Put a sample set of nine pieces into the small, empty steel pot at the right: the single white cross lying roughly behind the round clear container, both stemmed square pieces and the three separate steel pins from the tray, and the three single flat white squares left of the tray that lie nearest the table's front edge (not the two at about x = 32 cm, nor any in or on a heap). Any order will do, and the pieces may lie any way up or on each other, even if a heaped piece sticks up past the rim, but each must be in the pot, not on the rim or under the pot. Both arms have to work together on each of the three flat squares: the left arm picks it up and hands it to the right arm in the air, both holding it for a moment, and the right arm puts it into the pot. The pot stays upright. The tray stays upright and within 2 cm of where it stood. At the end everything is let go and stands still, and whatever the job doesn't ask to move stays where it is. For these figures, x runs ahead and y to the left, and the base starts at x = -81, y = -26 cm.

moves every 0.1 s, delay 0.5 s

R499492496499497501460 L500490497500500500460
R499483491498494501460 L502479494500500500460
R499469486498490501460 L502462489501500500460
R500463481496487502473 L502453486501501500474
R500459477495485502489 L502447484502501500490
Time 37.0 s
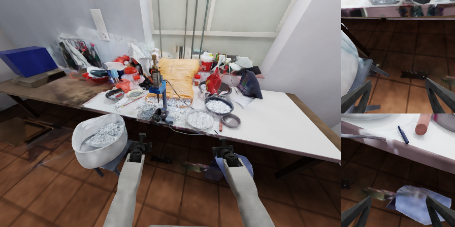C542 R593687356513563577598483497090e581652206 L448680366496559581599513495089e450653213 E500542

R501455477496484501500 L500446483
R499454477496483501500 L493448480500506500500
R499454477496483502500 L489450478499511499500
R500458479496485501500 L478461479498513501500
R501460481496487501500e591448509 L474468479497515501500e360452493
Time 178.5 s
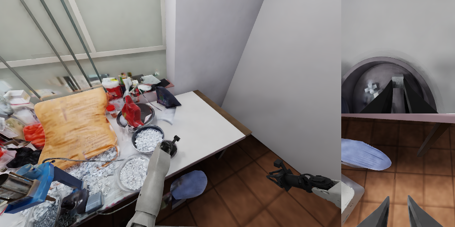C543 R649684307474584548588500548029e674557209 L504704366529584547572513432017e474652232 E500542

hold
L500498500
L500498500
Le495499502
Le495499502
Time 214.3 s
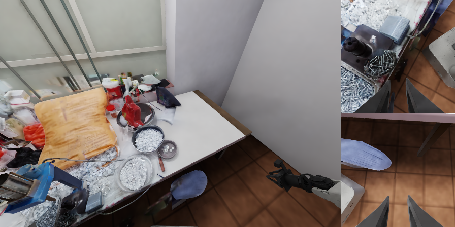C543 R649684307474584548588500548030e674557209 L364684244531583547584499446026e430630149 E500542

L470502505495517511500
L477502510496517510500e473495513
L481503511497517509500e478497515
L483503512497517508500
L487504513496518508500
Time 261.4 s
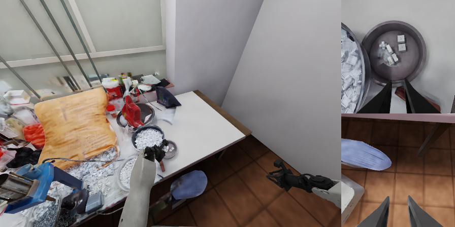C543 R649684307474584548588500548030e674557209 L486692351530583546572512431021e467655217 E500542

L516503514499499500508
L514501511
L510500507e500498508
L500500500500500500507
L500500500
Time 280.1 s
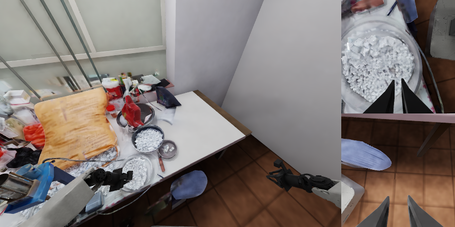C543 R649684307474584548588500548030e674557209 L436686301541589518516513402011e376610191 E500542

L480502473498491494500
L483503476498492495500
L483503474498492495500
L480501473498490493500
L472500471499488493500
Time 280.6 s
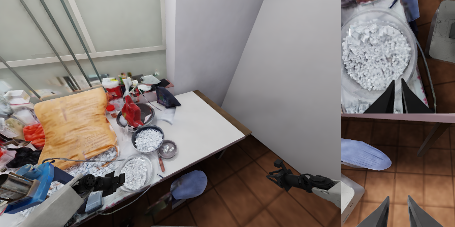C543 R649684307474584548588500548030e674557209 L429685296544587522524513404011e376607182 E500542

L483504476498492495500e528511468
L484504476498492495500e534516469
L481500479500490493500
L472497477500488493500
L480502479498492496500e533514479
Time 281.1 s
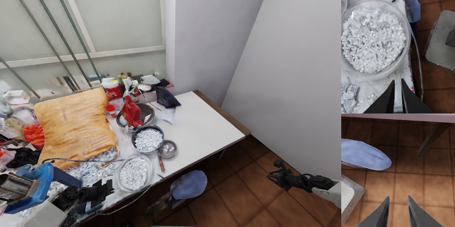C543 R649684307474584548588500548030e674557209 L416683287547583530540510409011e381605167 E500542

L482502479498492497500e539521480
L478499481500490497500e543522481
L474499476500489496500
L479502482500492498500
L482502481499493498500e528513492
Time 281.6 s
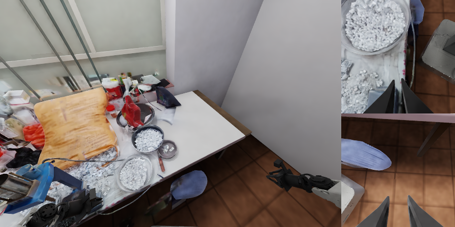C543 R649684307474584548588500548030e674557209 L405684275549580533553503415011e394609154 E500542

L477499480499492499500e534518494
L470498478500489499500e536518494
L482502483499492499500
L483503482498494500500
L477500481498493500500e523513502
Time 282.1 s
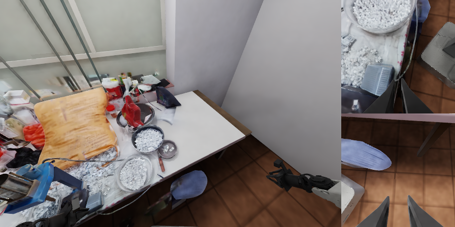C543 R649684307474584548588500548030e674557209 L395685266548579538563499422011e407614146 E500542

L470499477498491501500e528518504
L479502485500492500500
L486504485500494499500
L478500481499494500500e517513507
L468498477498491501500e519516509
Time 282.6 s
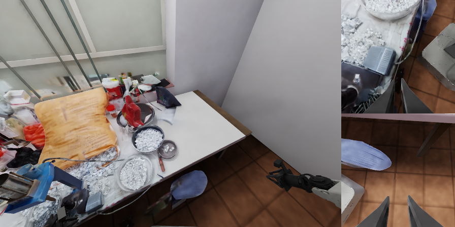C543 R649684307474584548588500548030e674557209 L383683258543580542572499430011e418620144 E500542

L480501486500492500500
L487504490499493499500
L476502484497491500500e506508508
L466500481496488501500e505510511
L479500490499492501500
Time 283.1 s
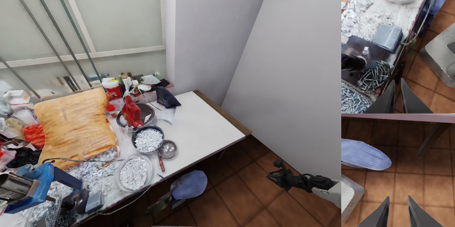C543 R649684307474584548588500548030e674557209 L367683247533582547581500442011e425625145 E500542

L484504499497491499500
L475506500494485499500
L469507507492481500500e493512521
L471504515492482501500e491513525
L478504526493482500500
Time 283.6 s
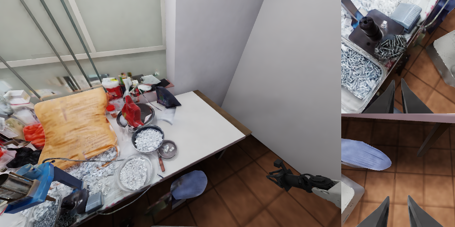C543 R649684307474584548588500548030e674557209 L356684241525584548589499454011e428630150 E500542

L481504531493483499500
L483506532492483499500
L483505531492484499500
L489501522496491499500
L492502518497493500500
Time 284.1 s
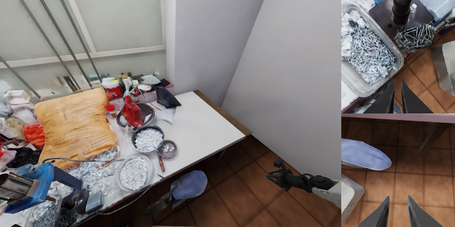C543 R649684307474584548588500548030e674557209 L345688244512590542598494483011e426634157 E500542

L494506515495492500500
L493508514495492500500
L497506516497494500500e502510524
L496503512498496501500e506511522
L500504510499498501500
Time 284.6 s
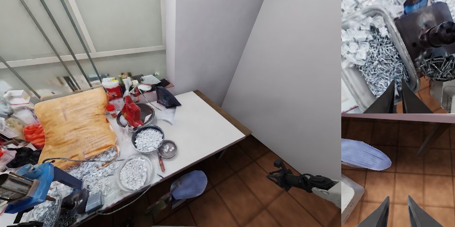C543 R649684307474584548588500548030e674557209 L339691256505594534600492506011e421638169 E500542

L505507507
L503508502498498500500
L502508502e510508515
L502506505498499500500e512510518
L505504507
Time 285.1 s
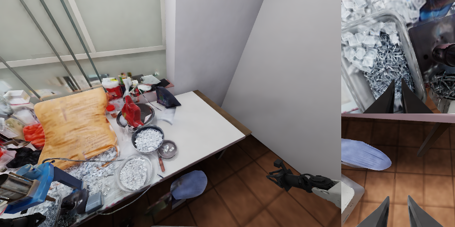C543 R649684307474584548588500548030e674557209 L336694262501596528599495515011e421642177 E500542

L503501504
hold
hold
hold
L500504500499500501500
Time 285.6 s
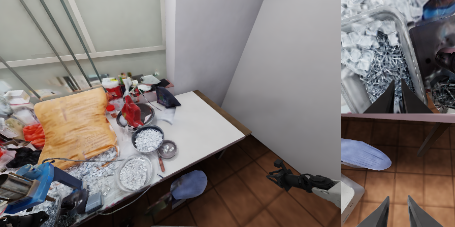C543 R649684307474584548588500548030e674557209 L338698263500597525598496517011e424644182 E500542

L501508500498500501500
L501510500497499501500
L503507501e512507515
L502505502499500501500e514509519
L504507505500500501500
L504508504499500500500
